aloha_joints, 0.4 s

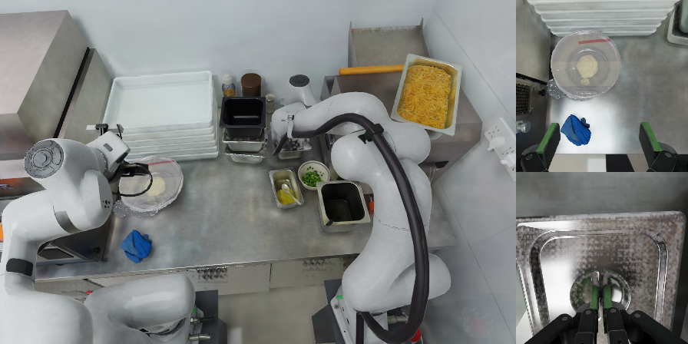R joints 6 35 7 -100 -8 140 18, 678 -164 94, 11 0 -99, 3 -100 0, 8. L joints 6 -62 7 -160 2 126 11, 345 376 395, 47 1 -89, 0 -100 -1, 91. Camera -123 23 1099, 53 -3 -85, -8 -100 -2
[0.104, -1.086, 0.124, -2.798, 0.041, 2.192, 0.199, 1.00, 0.111, 0.603, 0.122, -1.746, -0.139, 2.446, 0.316, 0.09]

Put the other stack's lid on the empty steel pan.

[0.104, -1.086, 0.124, -2.798, 0.041, 2.192, 0.199, 1.00, 0.110, 0.605, 0.124, -1.735, -0.136, 2.431, 0.315, 0.00]
